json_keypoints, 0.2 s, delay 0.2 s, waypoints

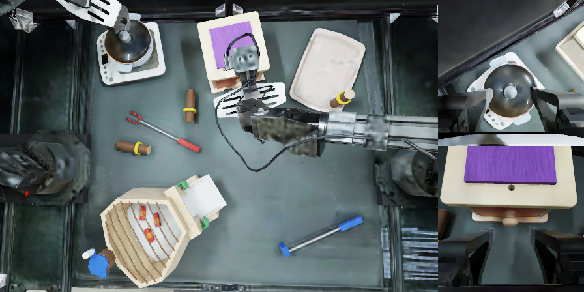R 192 -32 84, 56 10 -82, 21 -98 2, 43. L 323 251 181, 29 -18 -94, -50 -86 1, 52. Camera -1 5 702, 9 3 -100, 0 -100 -3
{"right": {"points": [124.7, -43.9, 182.7, 185.8, -0.8, 83.7, 199.0, -62.2, 85.1]}, "left": {"points": [288.8, 272.1, 293.8, 304.9, 219.8, 181.0, 341.2, 282.2, 180.4]}}

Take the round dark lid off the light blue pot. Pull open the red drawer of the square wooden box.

{"right": {"points": [130.8, -42.6, 190.9, 192.1, 0.6, 92.2, 204.7, -60.3, 92.9]}, "left": {"points": [316.1, 260.4, 296.6, 305.8, 224.2, 177.2, 341.4, 286.4, 176.8]}}
